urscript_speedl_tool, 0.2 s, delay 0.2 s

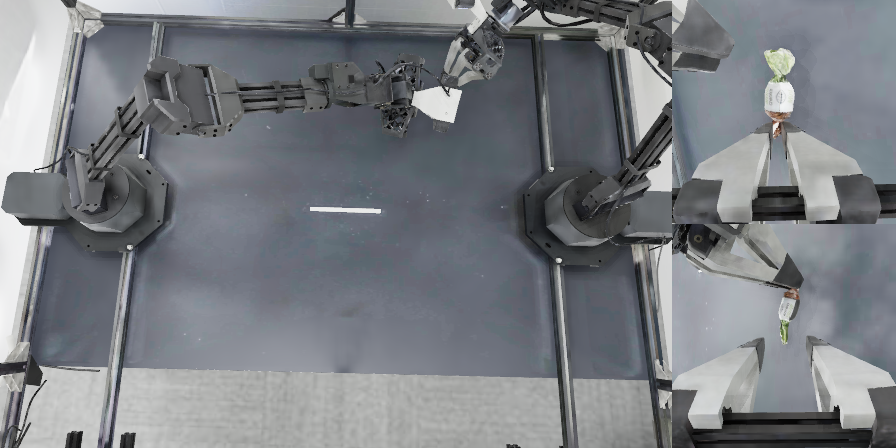R 227 813 472, -58 66 -47, -3 57 82, 31. L 159 845 455, 42 83 37, -19 47 -86, 6. Camera 899, 1 98 22, 100 -1 0

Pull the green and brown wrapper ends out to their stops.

speedl(in_tool([-0.026, -0.006, 0.045, 0.02, 0.02, 0.05]), a=5) # right
rq_move(132) # right
speedl(in_tool([-0.001, 0.003, 0.007, -0.01, -0.02, 0.02]), a=5) # left
rq_move(255) # left
